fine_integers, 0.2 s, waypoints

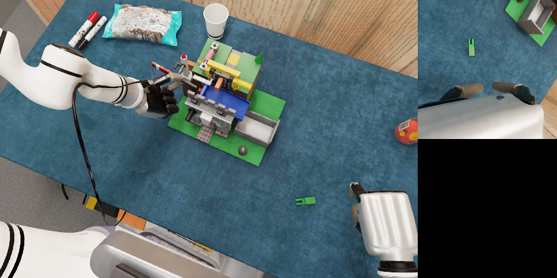R 291 -303 186, 32 20 -93, 79 48 38, 13, tips -4 78 123, -2 117 129, -9 86 77, -27 86 72, -46 90 69. L 420 146 169, 84 -53 -6, 1 12 -99, 9, tips -1 78 132, 0 113 138, 10 86 85, 28 87 81, 46 93 78. Camera 132 -46 767, 28 11 -95, 39 -92 0
29136,-30262,18610,14297,25337,4975,1294,-392,7832,12300,-182,11690,12943,-894,8603,7710,-2676,8557,7207,-4578,9045,6882,41999,14592,16938,-8122,16844,-15016,908,-149,7845,13165,-3,11347,13796,974,8576,8510,2767,8705,8065,4627,9330,7784

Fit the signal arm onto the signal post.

29136,-30263,18609,14314,25337,4947,1800,-393,7855,12291,-179,11653,12926,-892,8604,7703,-2675,8557,7206,-4577,9045,6882,42333,14445,16970,-8656,16464,-14970,0,-148,7831,13170,-3,11343,13795,974,8577,8509,2767,8705,8064,4629,9330,7790
